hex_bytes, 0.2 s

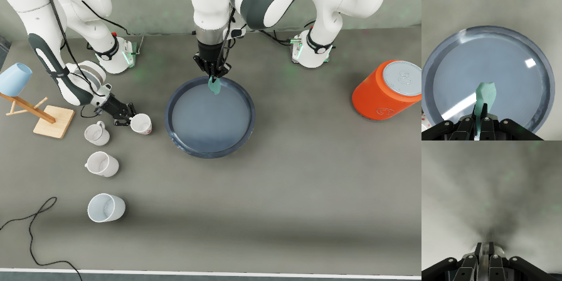R -403 912 422, 57 77 -30, 47 1 88, 13. L -23 617 453, -1 100 -7, 86 -3 -52, 7. Camera 936, -5 94 34, 100 5 0

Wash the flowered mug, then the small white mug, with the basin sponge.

8007F97FC800800800FFE800800800800800800FFF
